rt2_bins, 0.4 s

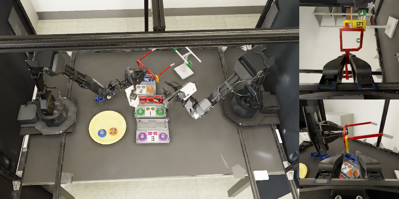R 50 -63 186, 78 63 -1, 63 -78 -1, 27. L 116 17 204, 55 -83 4, 2 -4 -100, 7. Camera -628 38 1175, 52 -3 -86, -5 -100 0

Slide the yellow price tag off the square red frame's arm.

0 133 136 127 126 127 126 144 128 128 128 128 128 128 255
